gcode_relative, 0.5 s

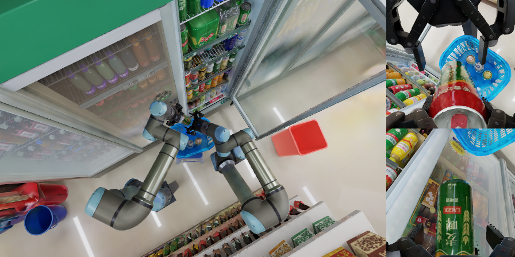R 328 -102 1210, 67 33 -66, -59 78 -21, 87. L 373 -63 1224, -2 -28 -96, -51 83 -24, 66. Camera 49 18 2397, 18 -10 -98, -50 -87 0

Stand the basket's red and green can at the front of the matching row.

T1 G91 G1 X0.0 Y0.0 Z0.0 A0.0 B0.0 C0.0 S87.6
T2 G91 G1 X-29.2 Y-16.7 Z23.2 A0.0 B0.0 C0.0 S25.2
